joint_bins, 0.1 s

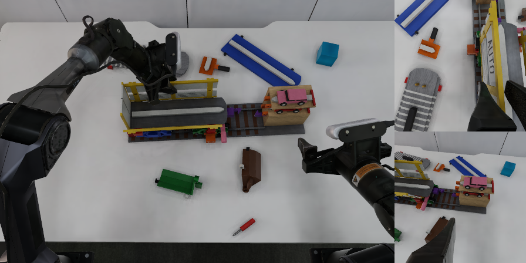R joints 15 45 -21 -17 20 18, 242 -261 233, 75 14 -64, 19 -98 0, 99. L joints -17 127 -101 -32 61 86, 431 67 146, 3 -50 -86, -100 -4 -1, 29. Camera 11 5 845, 38 0 -92, -2 -100 -1

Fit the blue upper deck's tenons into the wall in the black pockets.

128 128 128 128 128 128 255 128 128 128 128 128 128 82
